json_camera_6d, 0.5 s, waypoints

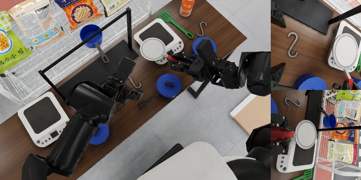R 138 -118 1003, -63 -29 72, 63 -74 25, 16. L -21 -22 1048, 26 -18 95, 87 47 -15, 85. Camera 1040, 0 -32 -95
{"right": {"position": [0.138, -0.118, 1.003], "rotation": [-0.453, -0.611, -0.649, 0.628, -0.736, 0.253], "gripper": 0.016}, "left": {"position": [-0.021, -0.022, 1.048], "rotation": [0.413, -0.865, -0.284, 0.872, 0.466, -0.152], "gripper": 0.085}}

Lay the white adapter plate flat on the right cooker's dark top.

{"right": {"position": [0.153, -0.166, 1.035], "rotation": [-0.465, -0.608, -0.644, 0.629, -0.738, 0.242], "gripper": 0.000}, "left": {"position": [-0.021, -0.022, 1.048], "rotation": [0.416, -0.864, -0.283, 0.871, 0.469, -0.150], "gripper": 0.085}}
